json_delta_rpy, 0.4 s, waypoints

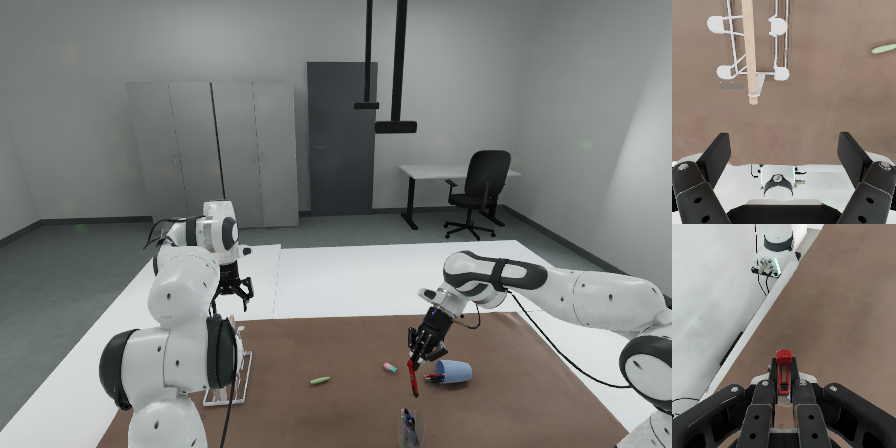R 330 -90 269, -42 57 -71, 87 47 -14, 12. L 513 436 337, -15 -3 -99, 5 -100 3, 88. Camera -411 180 976, 93 -7 -36, -7 -100 0

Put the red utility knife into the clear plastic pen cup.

{"right": {"position": {"x": -18.4, "y": -3.9, "z": -3.5}, "rotation": {"roll": 7.1, "pitch": -7.1, "yaw": 8.1}, "grip": 0.00}, "left": {"grip": 1.00}}
